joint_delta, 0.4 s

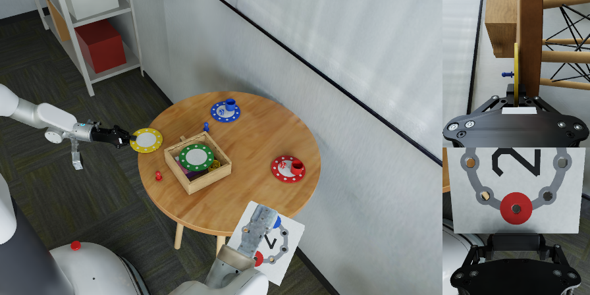R joints 65 78 -81 -94 63 44 20, 444 -384 127, 37 21 -90, 51 -86 0, 50. L joints -6 39 45 -52 67 -19 55, 406 233 5, 79 -62 -3, -3 2 -100, 4. Camera 223 -614 911, 35 56 -75, 86 -51 2

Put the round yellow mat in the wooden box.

R500500500500500500500458 L515523493459487506480496
